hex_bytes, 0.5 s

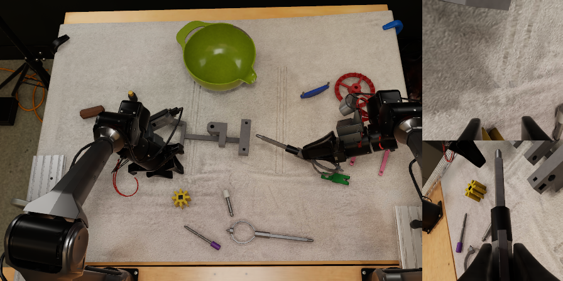R 153 835 301, -91 41 -4, 30 72 63, 14. L -148 919 290, 48 87 -12, 87 -46 19, 26. Camera 968, -6 93 37, 100 7 0

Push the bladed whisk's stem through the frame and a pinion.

800800800800800800FFF79270E7A27A570D3B0BDF
